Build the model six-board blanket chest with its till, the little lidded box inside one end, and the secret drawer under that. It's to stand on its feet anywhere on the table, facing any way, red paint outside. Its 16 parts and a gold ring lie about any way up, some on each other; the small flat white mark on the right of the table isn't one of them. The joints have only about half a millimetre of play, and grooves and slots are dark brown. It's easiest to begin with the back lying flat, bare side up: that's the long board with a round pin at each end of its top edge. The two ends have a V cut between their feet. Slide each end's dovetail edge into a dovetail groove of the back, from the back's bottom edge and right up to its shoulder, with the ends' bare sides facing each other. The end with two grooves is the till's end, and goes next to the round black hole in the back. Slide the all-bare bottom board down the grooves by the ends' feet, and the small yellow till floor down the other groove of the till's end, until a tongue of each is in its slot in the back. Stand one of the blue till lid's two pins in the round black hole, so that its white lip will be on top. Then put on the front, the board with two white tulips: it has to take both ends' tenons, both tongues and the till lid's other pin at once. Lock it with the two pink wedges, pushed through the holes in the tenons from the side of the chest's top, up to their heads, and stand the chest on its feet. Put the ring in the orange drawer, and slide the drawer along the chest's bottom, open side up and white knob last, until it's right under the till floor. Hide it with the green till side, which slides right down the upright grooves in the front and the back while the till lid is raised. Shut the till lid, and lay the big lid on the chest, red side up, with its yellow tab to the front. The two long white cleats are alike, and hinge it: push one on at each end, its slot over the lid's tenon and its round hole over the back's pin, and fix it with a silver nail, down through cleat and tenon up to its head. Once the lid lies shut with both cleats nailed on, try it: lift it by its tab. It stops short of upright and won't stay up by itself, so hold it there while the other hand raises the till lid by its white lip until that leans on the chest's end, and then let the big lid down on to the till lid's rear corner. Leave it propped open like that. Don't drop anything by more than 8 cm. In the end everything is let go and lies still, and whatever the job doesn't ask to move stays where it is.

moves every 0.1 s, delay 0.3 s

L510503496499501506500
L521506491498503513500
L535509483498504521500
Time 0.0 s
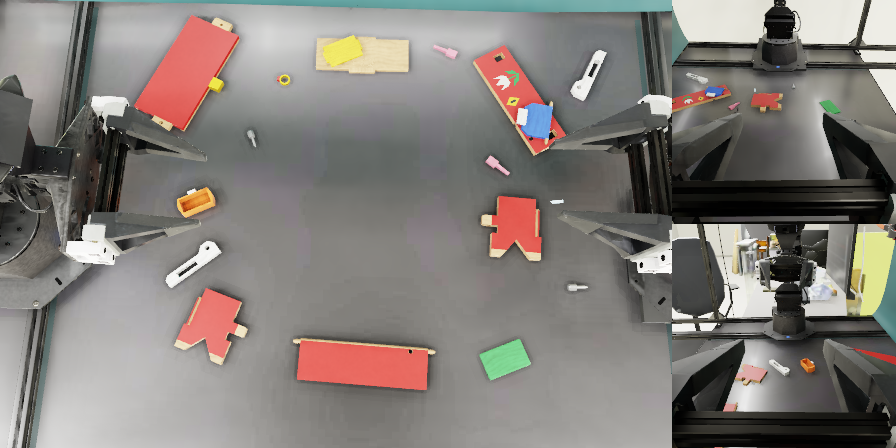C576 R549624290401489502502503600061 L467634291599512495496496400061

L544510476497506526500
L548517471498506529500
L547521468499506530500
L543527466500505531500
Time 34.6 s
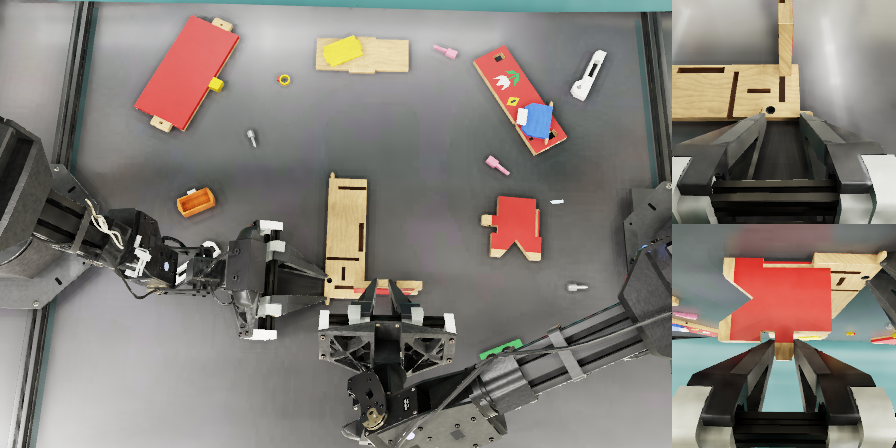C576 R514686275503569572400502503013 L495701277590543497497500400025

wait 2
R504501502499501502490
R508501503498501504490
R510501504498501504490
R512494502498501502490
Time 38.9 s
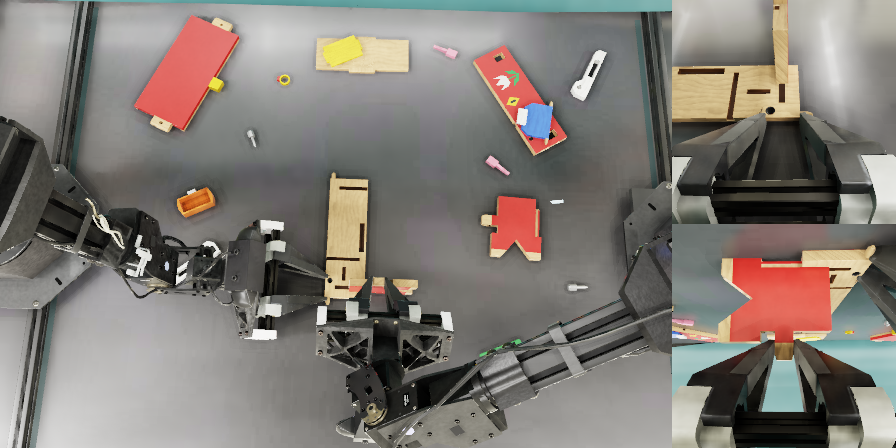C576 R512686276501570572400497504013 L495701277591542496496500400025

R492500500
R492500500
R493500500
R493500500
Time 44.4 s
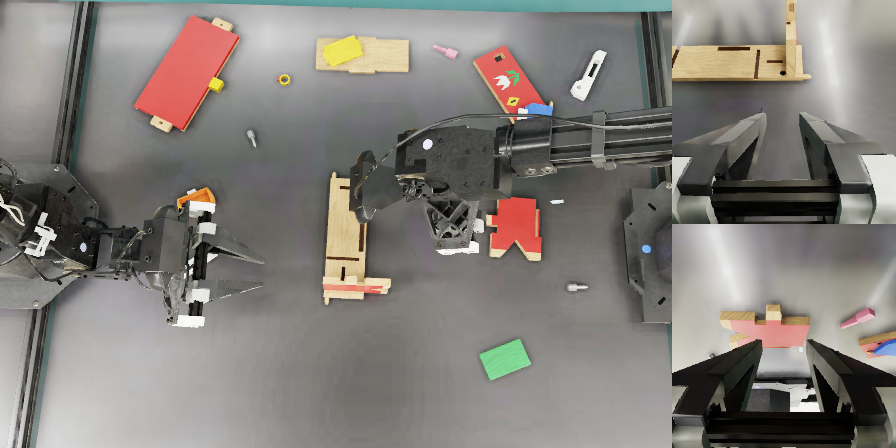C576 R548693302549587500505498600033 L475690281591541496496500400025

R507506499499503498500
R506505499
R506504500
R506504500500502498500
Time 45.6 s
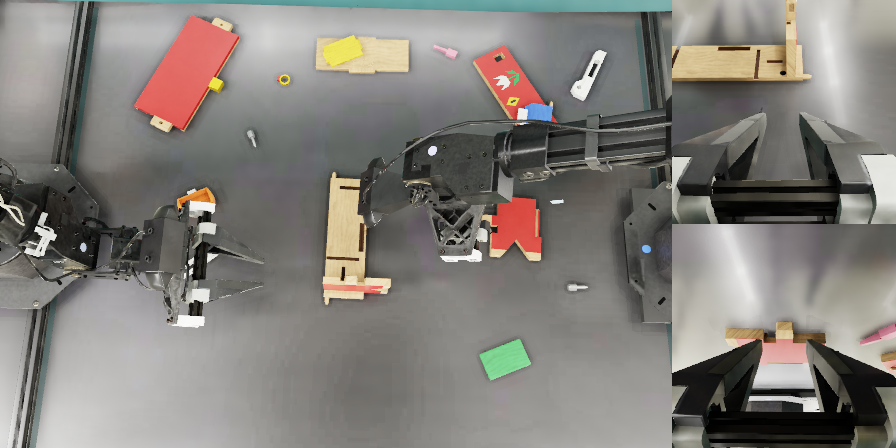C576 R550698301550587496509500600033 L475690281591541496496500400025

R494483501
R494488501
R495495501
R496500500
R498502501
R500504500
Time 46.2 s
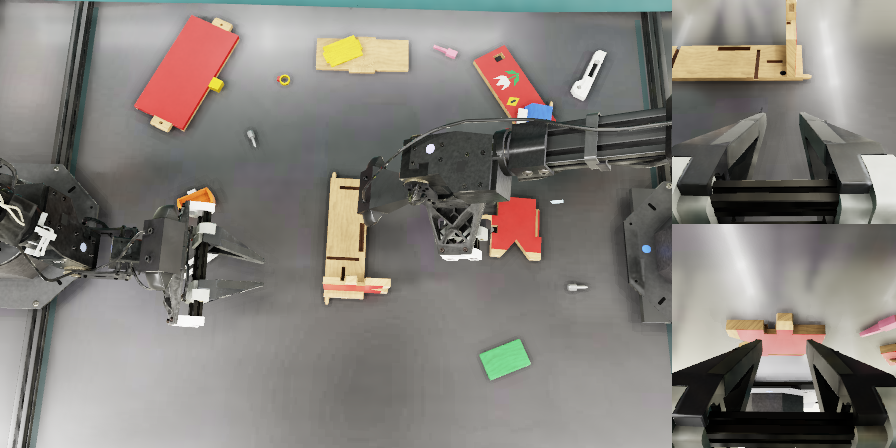C576 R551697301552586495509500600033 L475690281591541496496500400025

R501504500
R501503500
hold
hold
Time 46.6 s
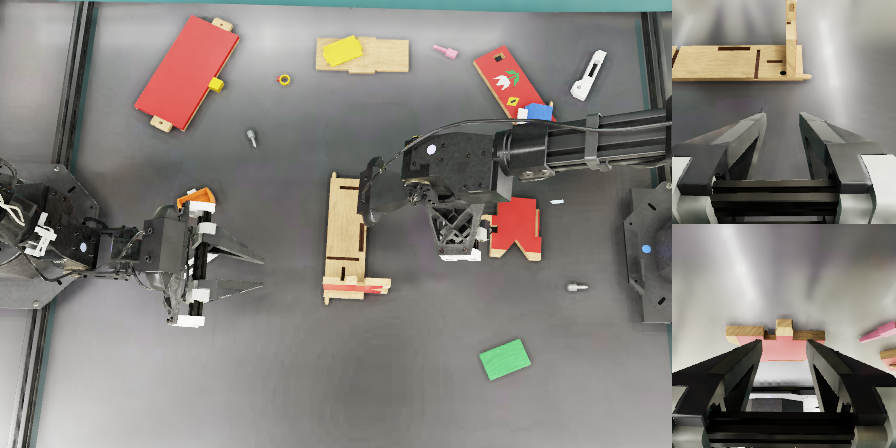C576 R550698301550587496509500600033 L475690281591541496496500400025

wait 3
R497493500
R495487500
R495491500
R496496500
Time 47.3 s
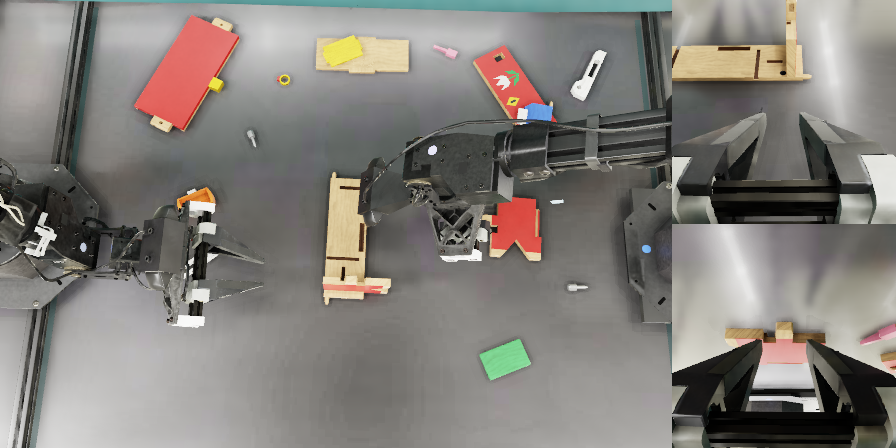C576 R551698301550587496509500600033 L475690281591541496496500400025

R497501500
R499503500
R500504500
R501502500
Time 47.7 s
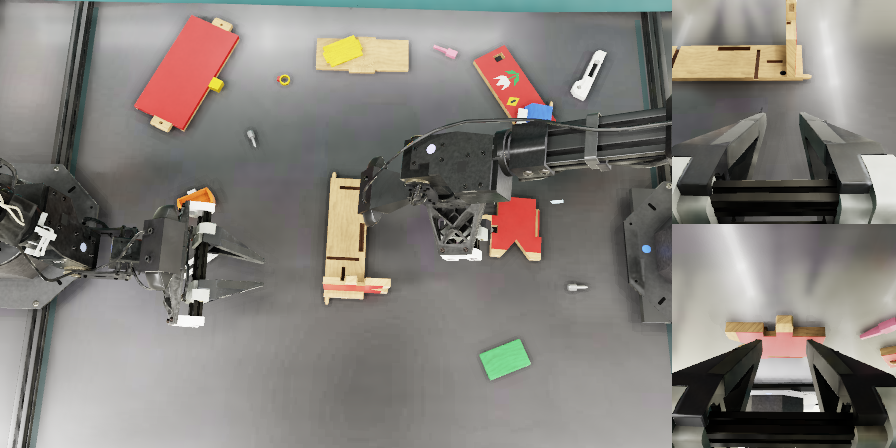C576 R551697301551586496509500600033 L475690281591541496496500400025

hold
hold
hold
hold
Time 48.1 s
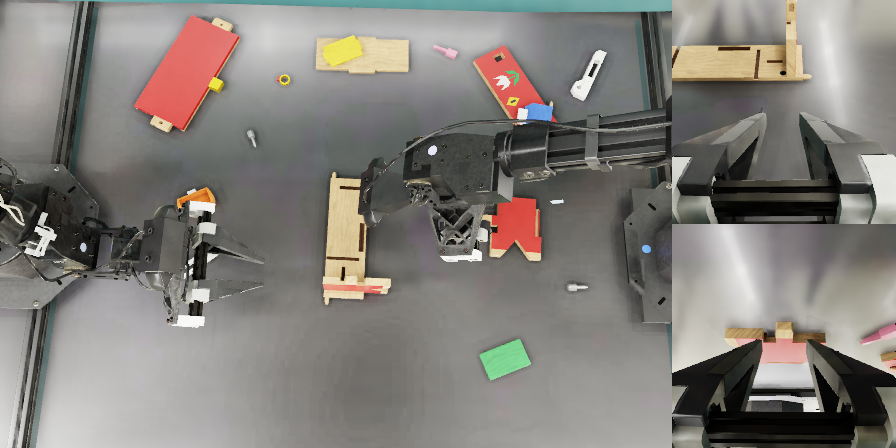C576 R551699301550587496509500600033 L475690281591541496496500400025

R497492500
R494485501
R494489500
R495495501
R497500501
R498503500
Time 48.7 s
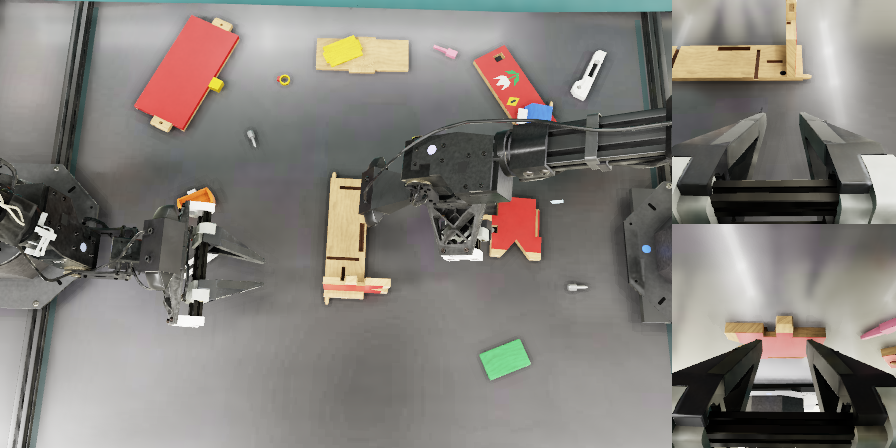C576 R551697301551586495509500600033 L475690281591541496496500400025

R500504500
R501503500
hold
hold
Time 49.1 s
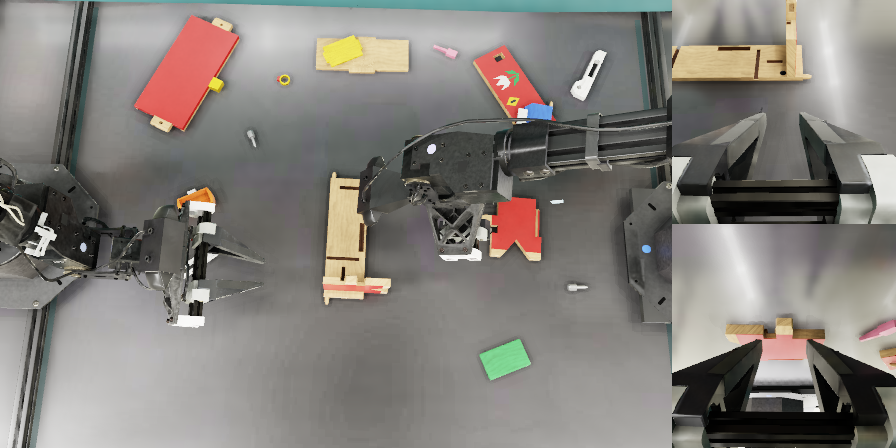C576 R550698301550586496509500600033 L475690281591541496496500400025

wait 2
R497493500
R494485500
R494489501
R495496501
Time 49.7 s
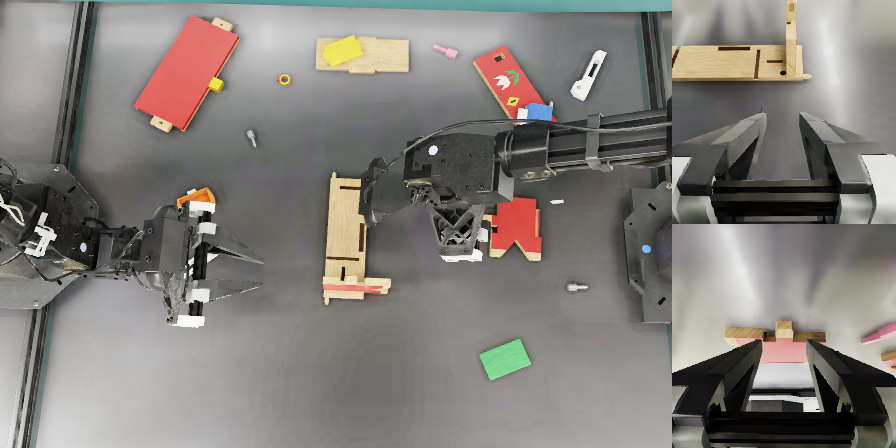C576 R551698301550586496509500600033 L475690281591541496496500400025

R497502500
R499504500
R501506500
R501504500
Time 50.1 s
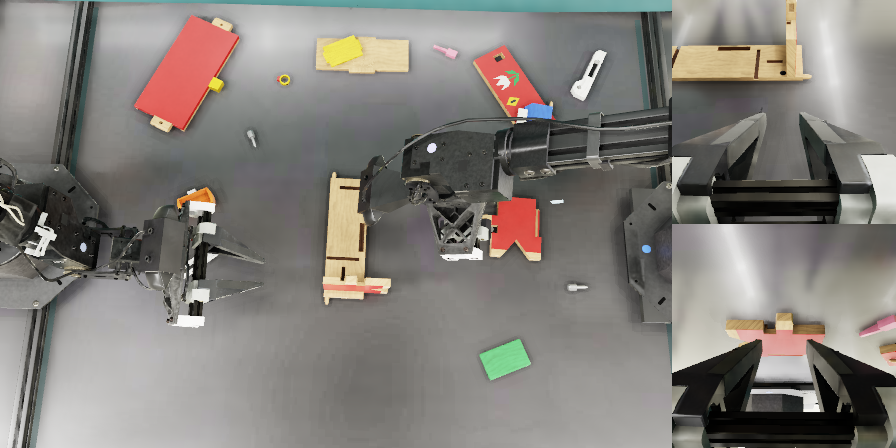C576 R551697301551586496509500600033 L475690281591541496496500400025

R501503500
hold
hold
hold
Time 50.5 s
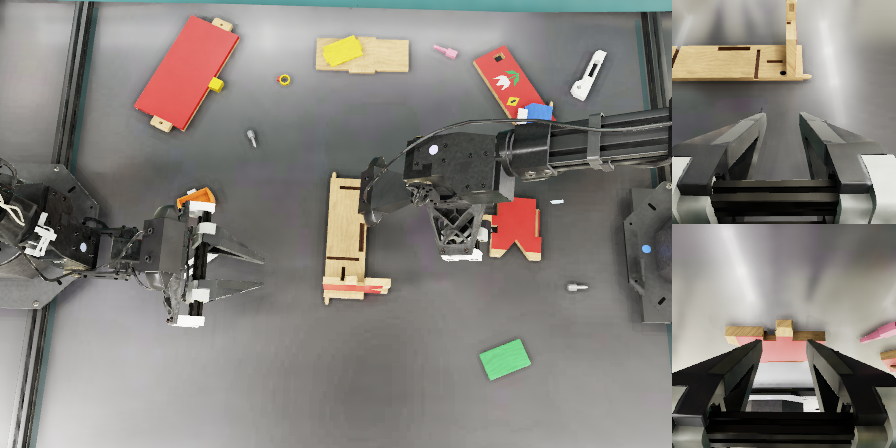C576 R551698301549587496509500600033 L475690281591541496496500400025

hold
R497493500
R495486500
R495490500
R496497500
R497502500
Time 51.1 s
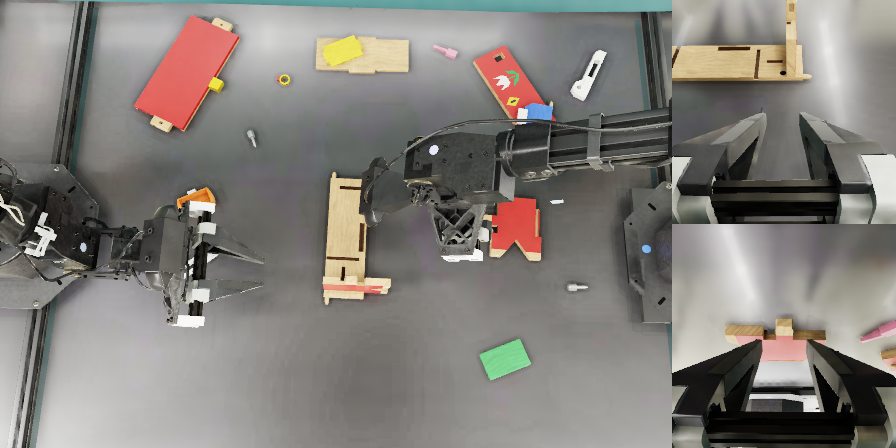C576 R551698301550586496509500600033 L475690281591541496496500400025

R498504500
R501506500
R501504500
R500502500
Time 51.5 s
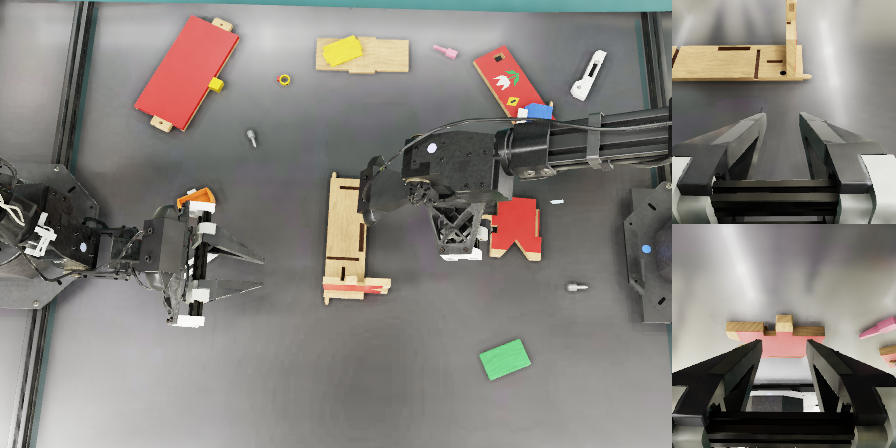C576 R550697301550586496509500600033 L475690281591541496496500400025

hold
hold
hold
R502503500
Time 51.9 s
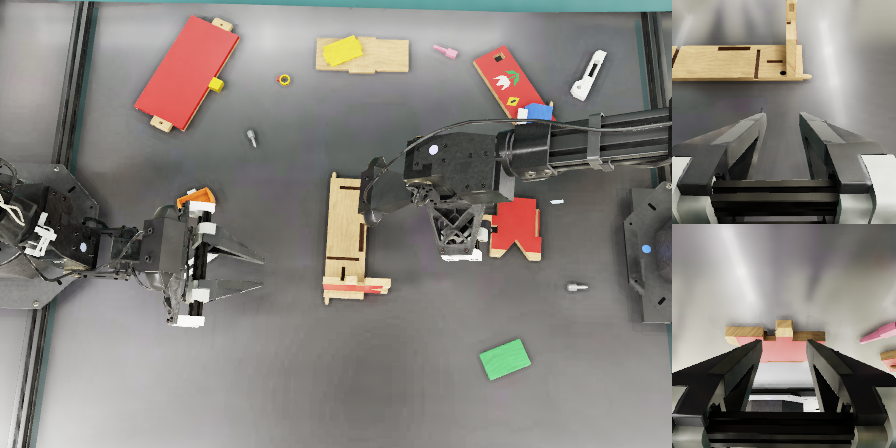C576 R551698301549587496509500600033 L475690281591541496496500400025

R503506500
R504507499
R504507499
R505508500
R504507500
R504507500
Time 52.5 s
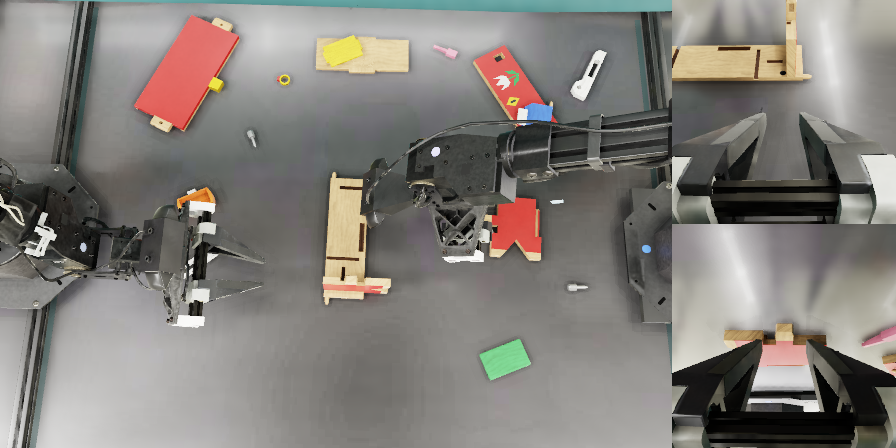C576 R551699301549587496509500600033 L475690281591541496496500400025

R505508500
R504507499
R503505500
R502504500
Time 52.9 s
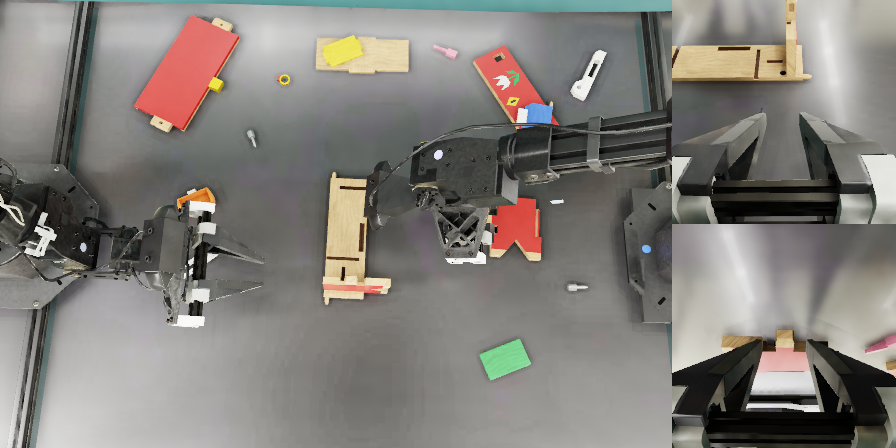C576 R553701300549587496509500600033 L475690281591541496496500400025

R500500500
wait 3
R495490501
R489480501
R491485501
R495494501
R498500500
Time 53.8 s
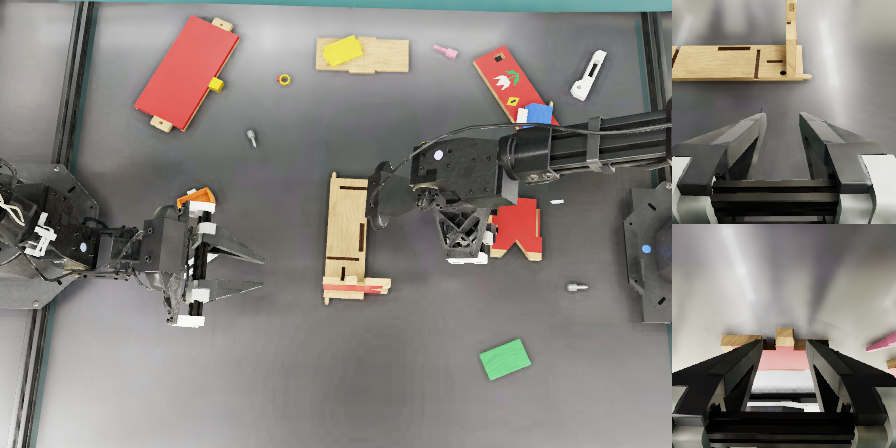C576 R553700300550586496509500600033 L475690281591541496496500400025

R499503500
R500502500
hold
hold
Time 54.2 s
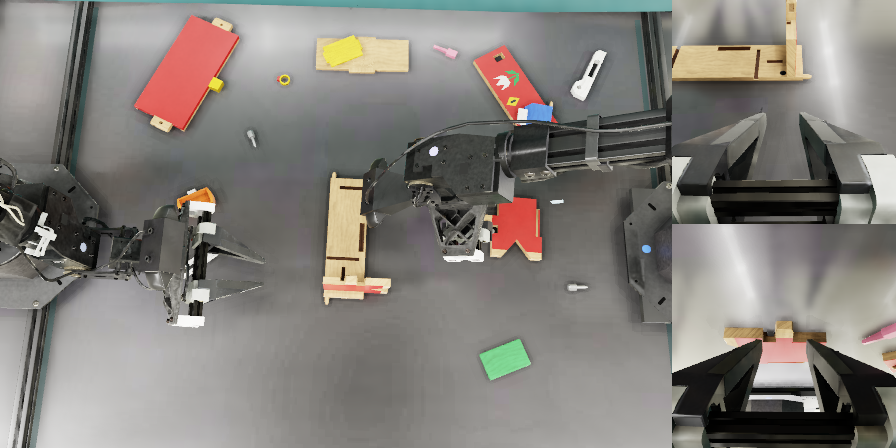C576 R552699301550586496509500600033 L475690281591541496496500400025

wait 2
R501501500
R502504500
R503505500
R503506500
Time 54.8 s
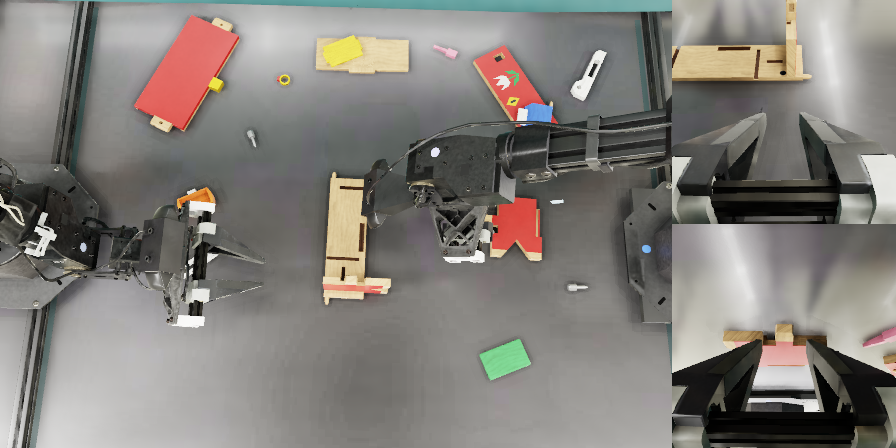C576 R552700301550587496509500600033 L475690281591541496496500400025

R504506500
R504506500
R502504500
R501503500
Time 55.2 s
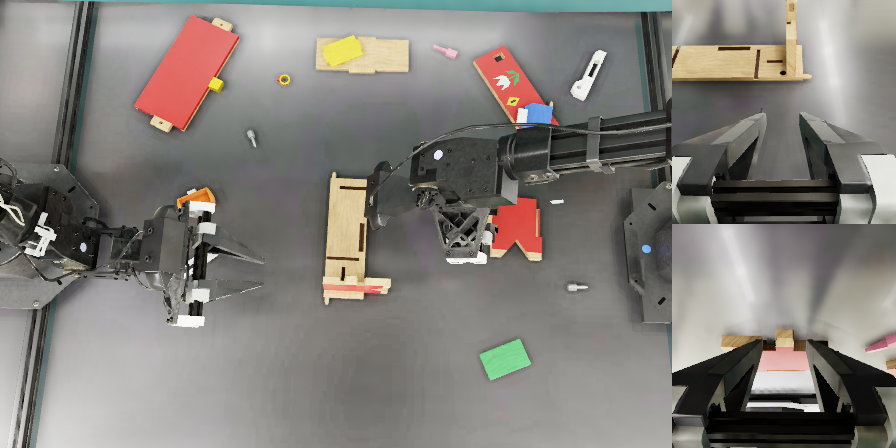C576 R553701300549587496509500600033 L475690281591541496496500400025

R500500500
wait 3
R494490501
R488480501
R489485501
R494495501
R498501500
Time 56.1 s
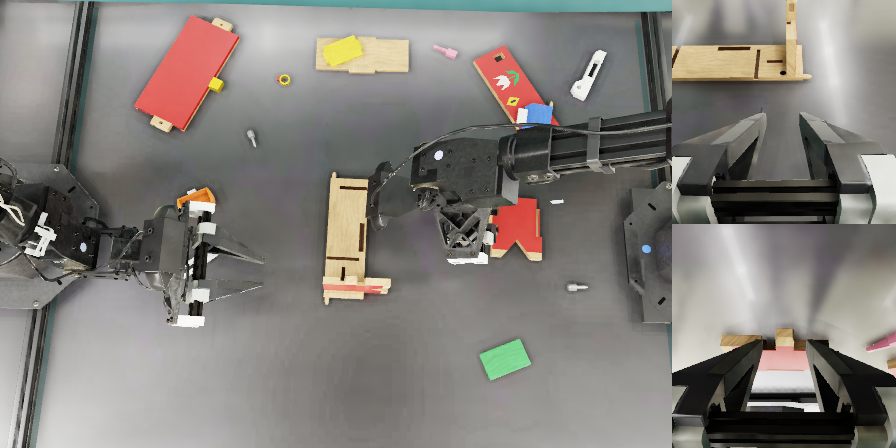C576 R553700300550586496509500600033 L475690281591541496496500400025

R500503500
R501502500
hold
hold
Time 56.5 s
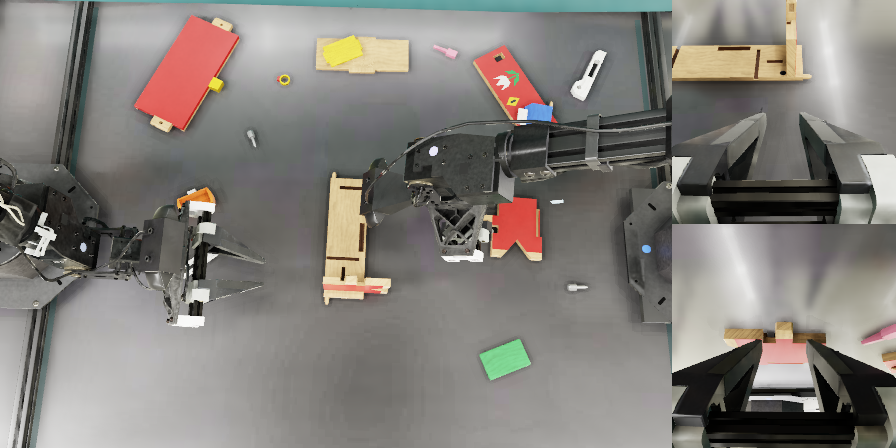C576 R551699301550586496509500600033 L475690281591541496496500400025

hold
R501502500
R503504500
R503505500
R503506500
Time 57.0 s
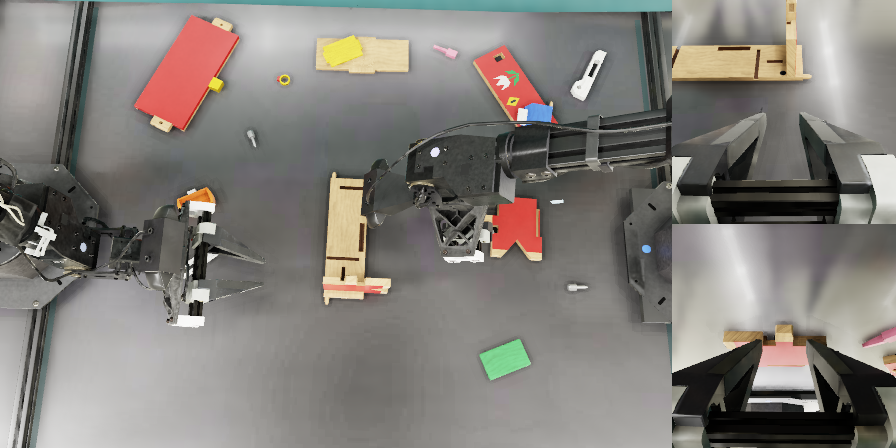C576 R552700301550587496509500600033 L475690281591541496496500400025

R503507500
R504506500
R503505500
R502503500
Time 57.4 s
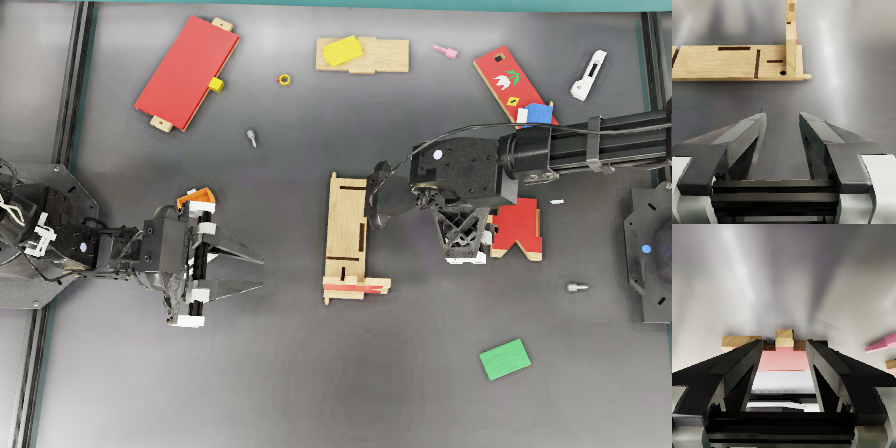C576 R553701300549587496509500600033 L475690281591541496496500400025

R502503500
R501503500
R502503500500500499466
R502503500500500499466
R502503500500499498480
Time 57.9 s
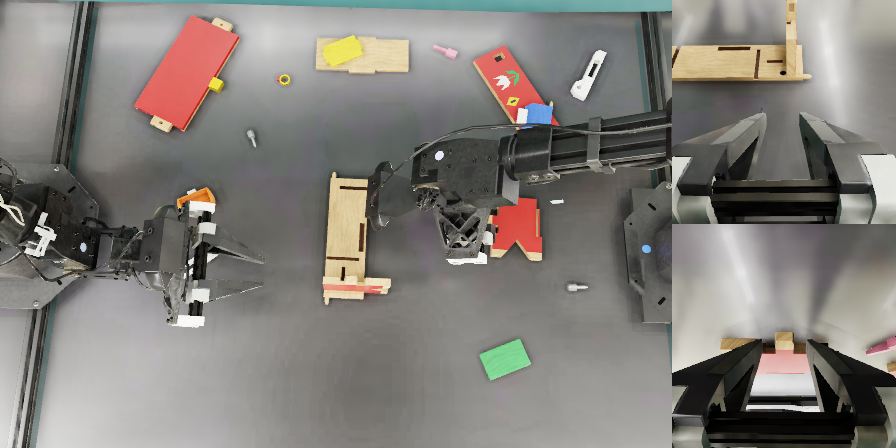C576 R553702300549587496509500600033 L475690281591541496496500400025

R501503500500500499488
R500502500500500499488
R500502500500500499488
R500502500
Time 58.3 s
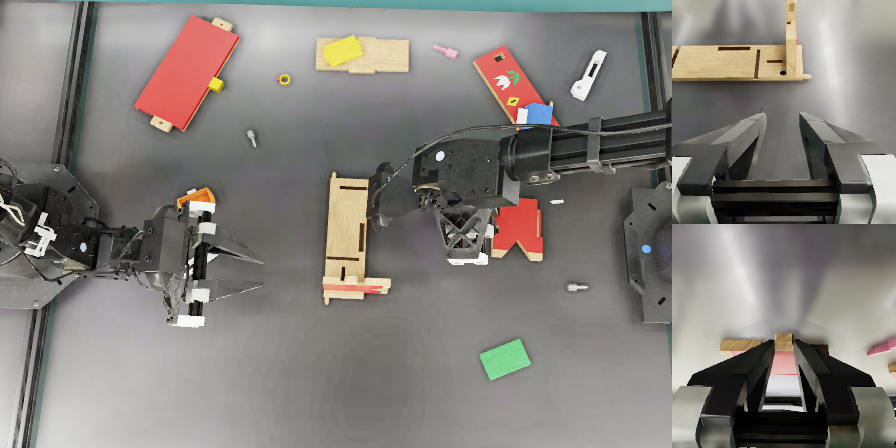C576 R553702300549587496509500600013 L475690281591541496496500400025

R500502500
R501502500
hold
R501502500
R500502500
R500500500
R500500500500500500490
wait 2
R498490499498499500490 L510499506
R497479499496498500490 L520498514499501500500
R493467499490495502490 L532498533
R487458498484492504490 L539499548
R482453497473487508490 L535505560502500501500
R478451495465483512490 L530509566503500501500
R474456496461480517490 L521514560
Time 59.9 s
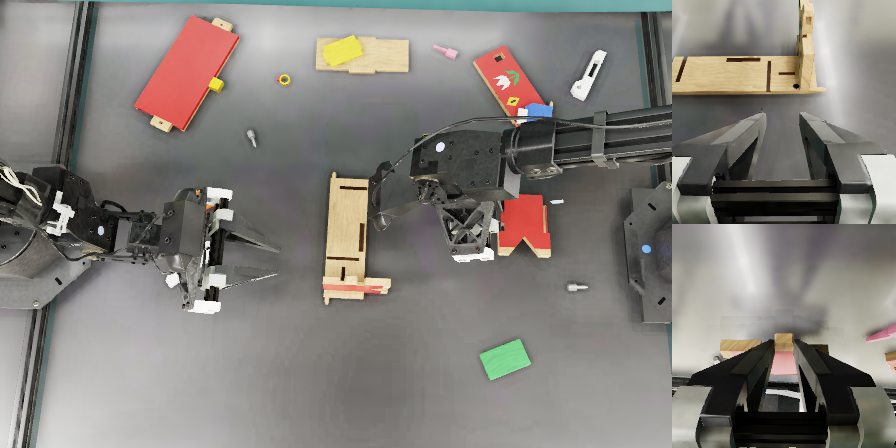C576 R554697300552585491505508600013 L482690287591541494495499400025

R473461497461479521490 L515518553
R470468499462479526490 L513516531
R469474501462480529490 L513514514
R469479505464481532490 L510508503
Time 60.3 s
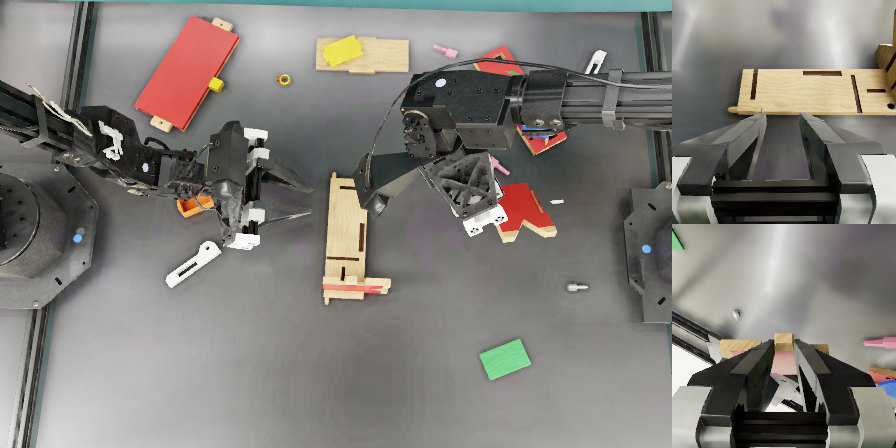C576 R547683299546582466479547586013 L491694308590543496496500400025

R469479507467482535490 L507502501
R469483511470484538490 L505499500
R469486513472484540490 L505497500
R470497516475486542490 L504497500
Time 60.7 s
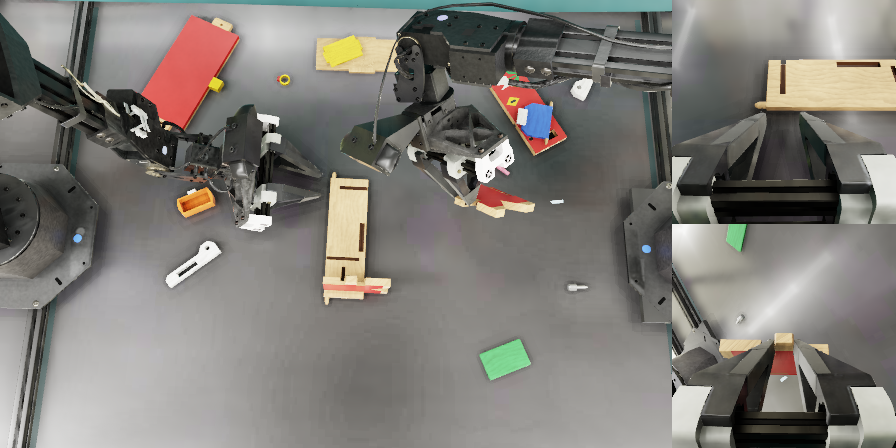C576 R538676301530574440439563548013 L493699313590543496495499400025

R472504518478488543490 L503498500
R474513518483492539490 L502499500
R477518517487495534490
R480515510493497522490
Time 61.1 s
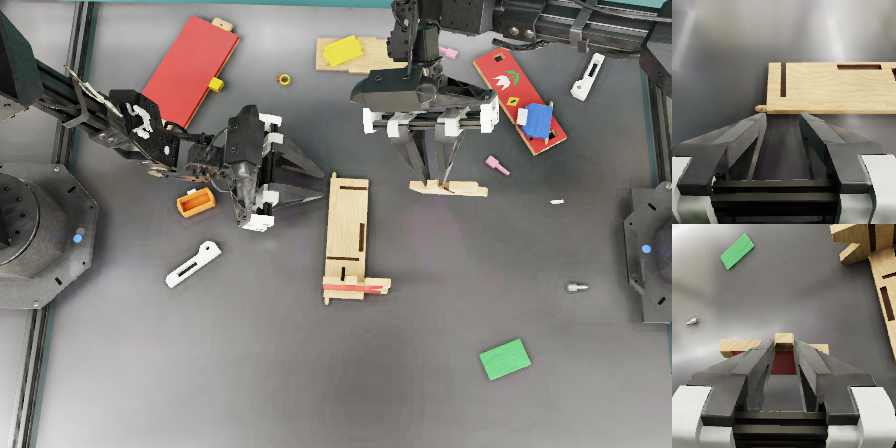C576 R529675306511561421407535514013 L494698313590543496495500400025

R482511505497500511490
R486503500498500505490
R491496498499500503490
R493493498500499503490
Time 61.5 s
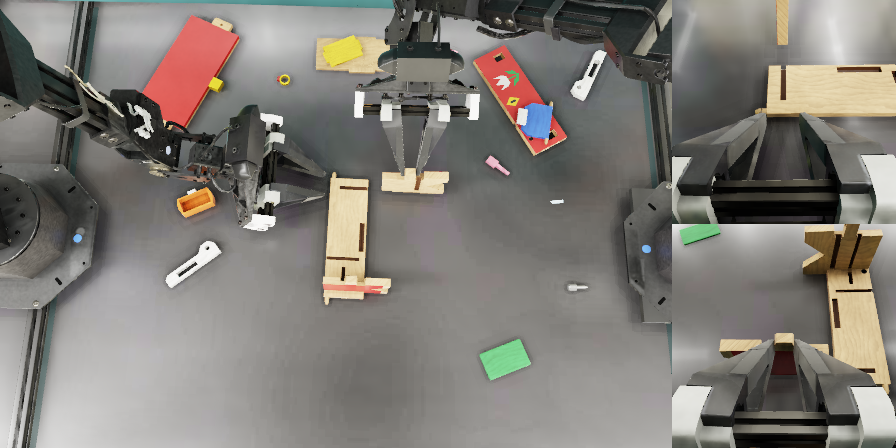C576 R523683311498551414400504505013 L494698313591542496495500400025

R494492497499499503490
R495492497499499503490
R495493497
R497494497
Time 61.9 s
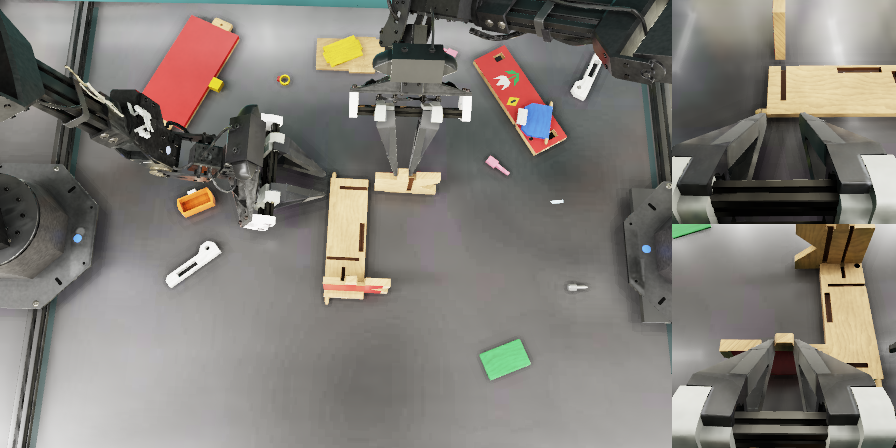C576 R521685312497551414400503505013 L494698313591542496495500400025

R497495497
R498497499
R499497499
hold
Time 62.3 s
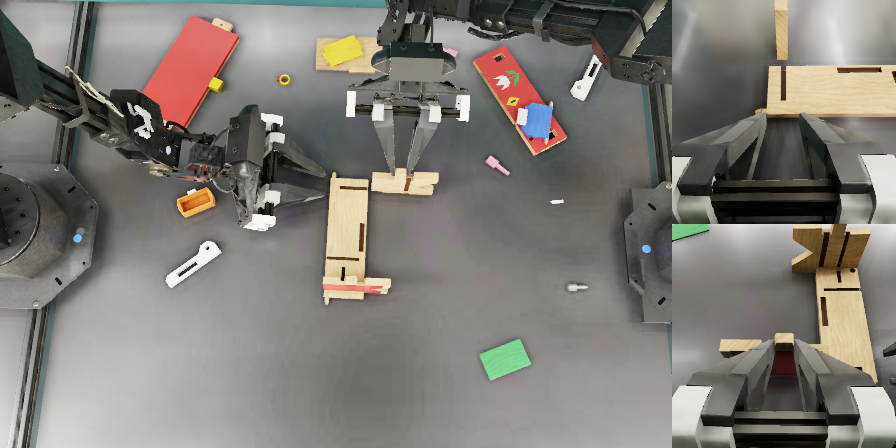C576 R520684311496550413400501505013 L494698313591542496495500400025

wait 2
R498500501 L501502500
R495502501501501501490 L503505500
R495502501 L504504500
R494504500 L504504499500501500500
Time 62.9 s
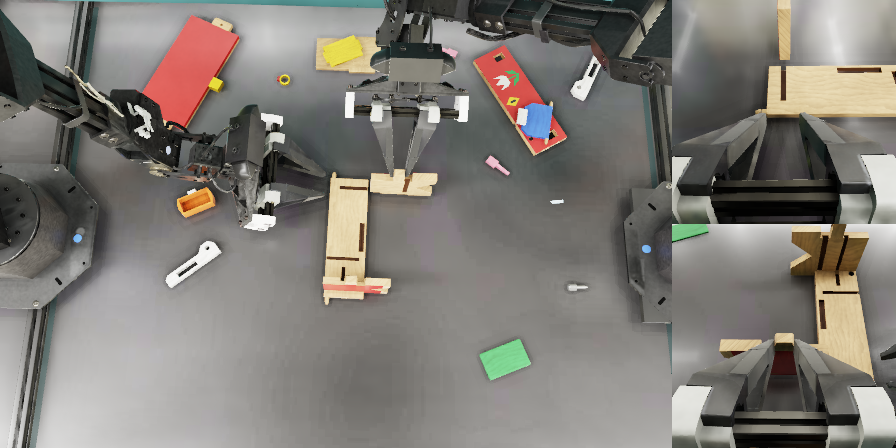C576 R520684311496550413400501505013 L494698313591542496495500400025

R493505501 L504505499
R495506500 L505505498
R498506500 L506504499
R499505499 L504502500
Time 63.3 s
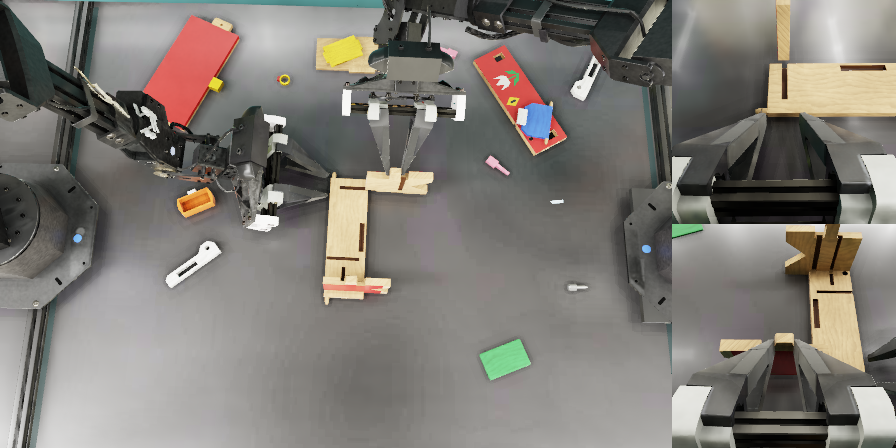C576 R519683312495551414400499505013 L495700314590542496495500400025

R499505500 L502500499
R500505500
R499505500
R499504500
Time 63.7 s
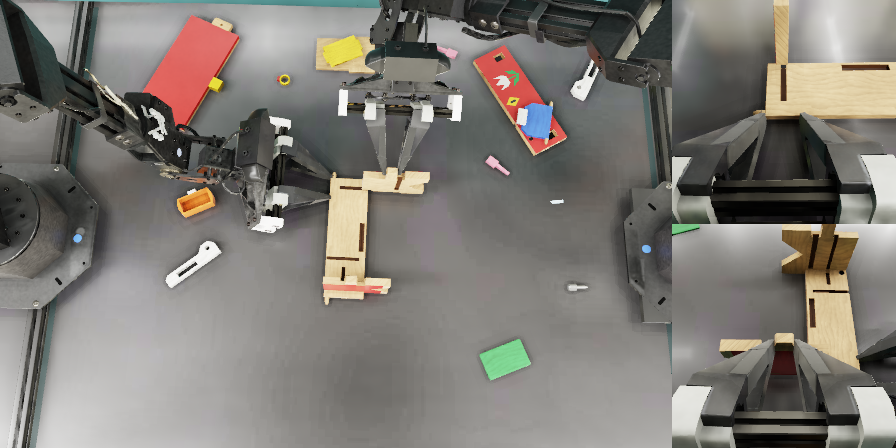C576 R517683312495551414400498505013 L497701313590543495495500400025

R500502500
hold
hold
hold
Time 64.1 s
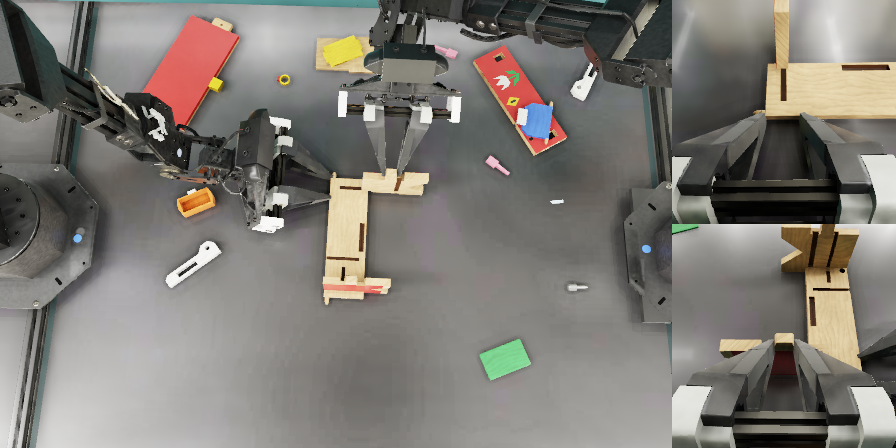C576 R517684312495550414400499505013 L497701313590543495495500400025

hold
R497501500
R494502500
R494502499
R493500500
R492500500499500501490
R492500500
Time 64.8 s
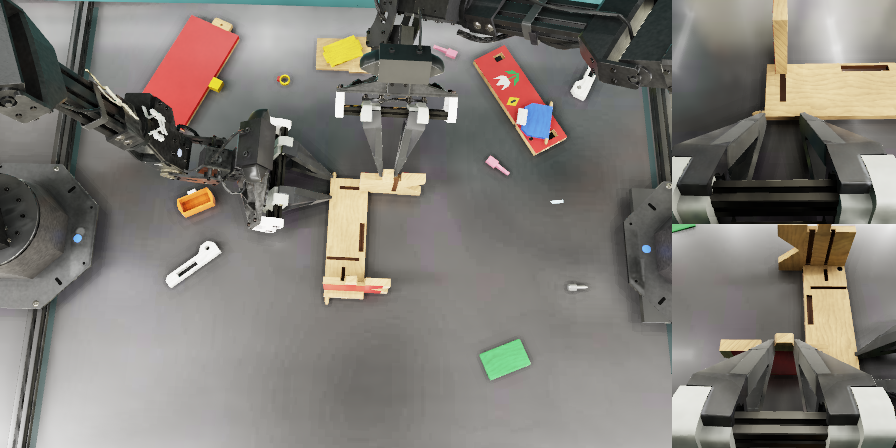C576 R516685312495550414400499506013 L497701313590542495494500400025

R493500501
R492500501500500501490
R494500499
R493500500
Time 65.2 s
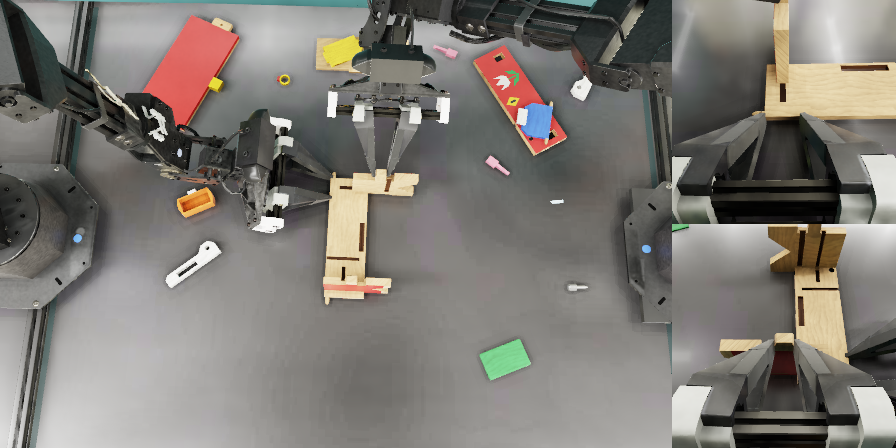C576 R514685312494550413400499506013 L497701313590542495494500400025

R492500500
R494500500
R493500499
R492500500
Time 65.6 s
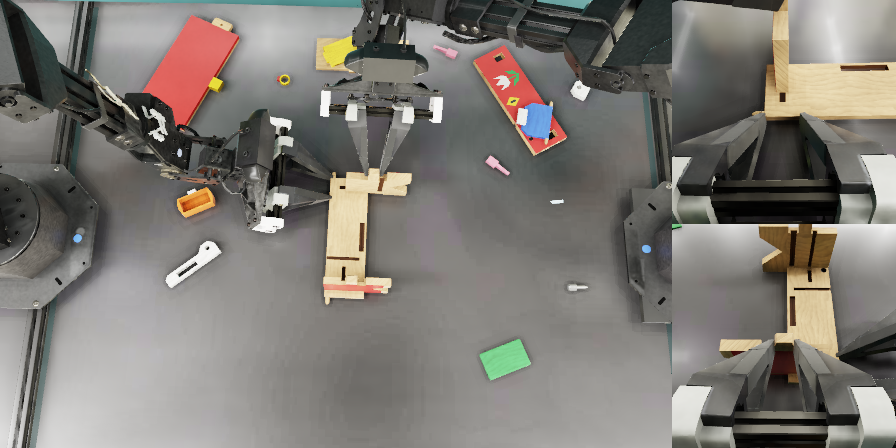C576 R511685312494550413400498506013 L497701313590542495494500400025

R493500500
R493500500
R492500500
R493500499
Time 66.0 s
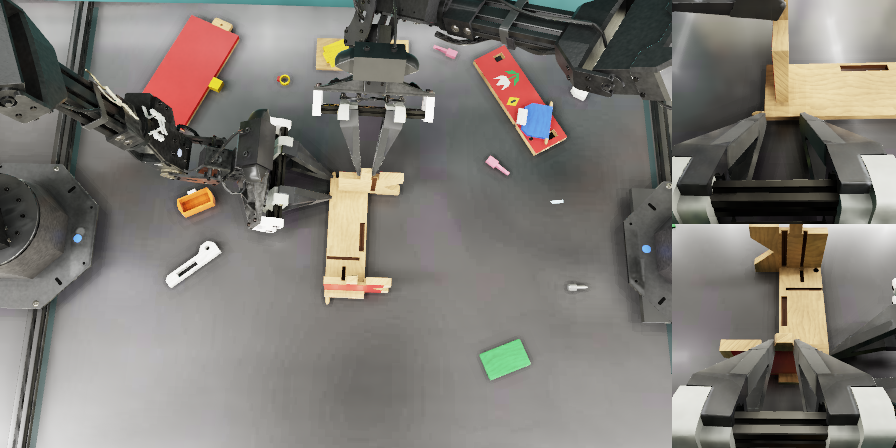C576 R509685312494550413400498506013 L497701313590542495494500400025

R492500500
R491500499501500500490
R493500500
R496499500
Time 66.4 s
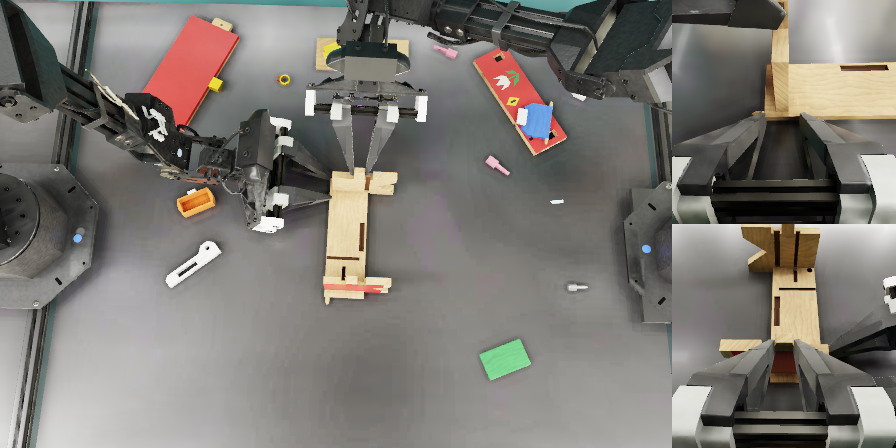C576 R507685312494549413400499506013 L497701313590542495494500400025

R497500500
R497501499
R497500499
R497501500
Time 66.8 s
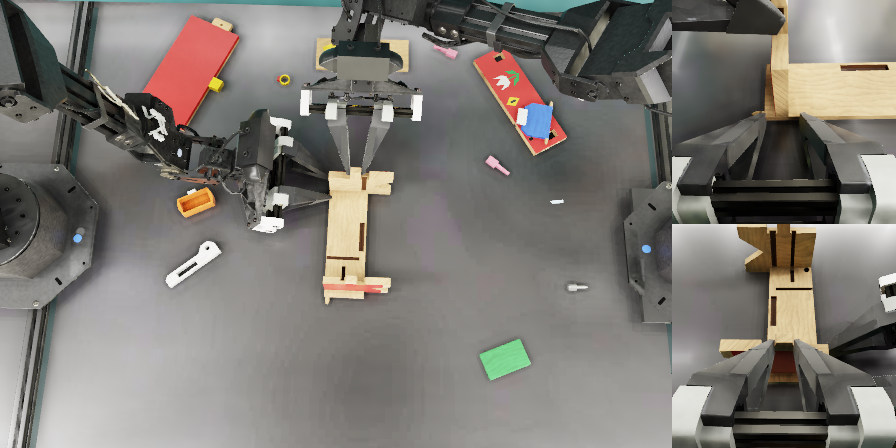C576 R506685312495549413400501506013 L497701313590542495494500400025

R497500499
R497500499
R497500499
R499500499501500501514
R500500499
R500499499500500501514
R502498500499499500505
R503493510
R503488518
R503484528
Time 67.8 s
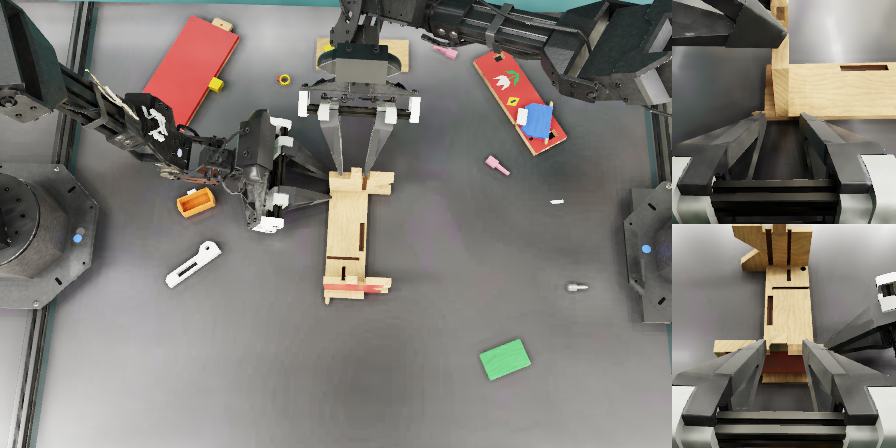C576 R505685312494550414400500506027 L497701313590542495494500400025

R504483533
R505484534 L496494501
R505484531 L492488500
R504487524 L487479501500500500536
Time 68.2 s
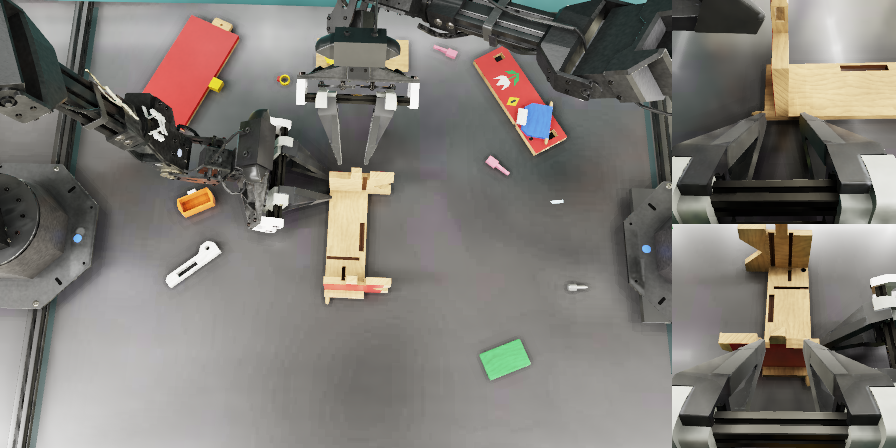C576 R505682316496549413400500504029 L497701313590542495494500400025

R504489518 L484473501499500500536
R503494511 L479465501499500500523
R503496507 L474460500498499500505
R503498505 L470457503498497501500
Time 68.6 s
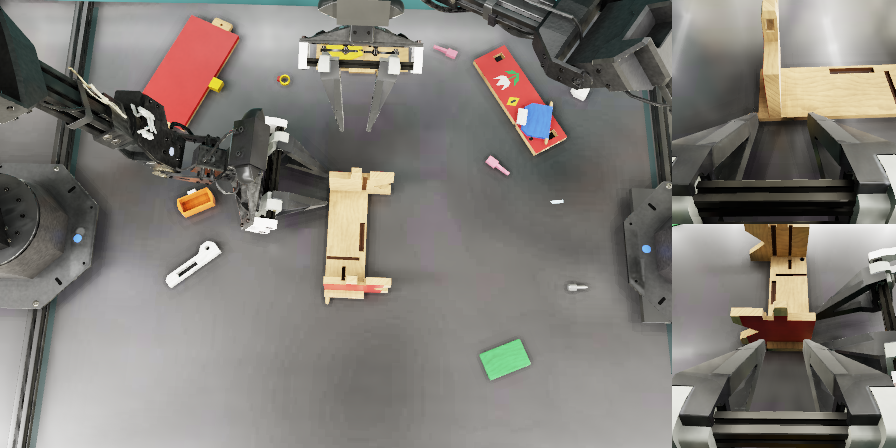C576 R506677325496550413400500505029 L495697312590542493492500400046

R503497505 L466459506498494502500
R507494499 L481474531490479506500
R511491494 L498489555481465510500
R521485483501501502500 L509501565473457511500
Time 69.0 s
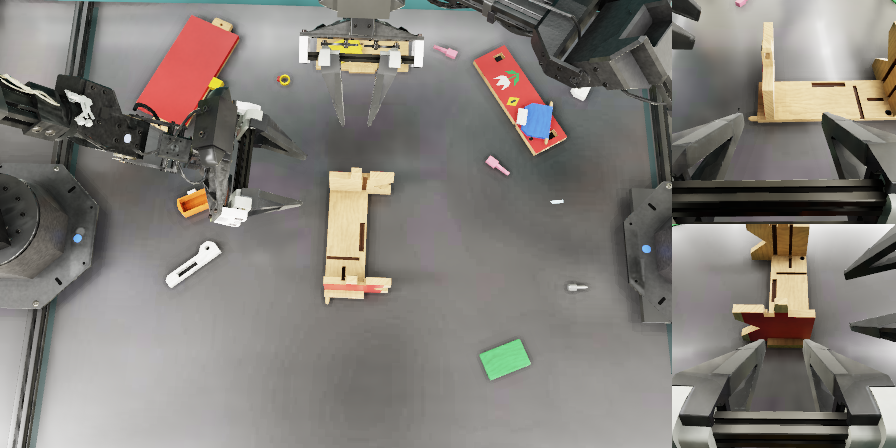C576 R506677326496549413400500505029 L487683311590542492493497400060

R528479475502501504500 L514502566471456509500
R539480472502500504500 L513508559470456507500
R547484470502499502500 L511511553469457506500
R560488475 L509512544467457504500
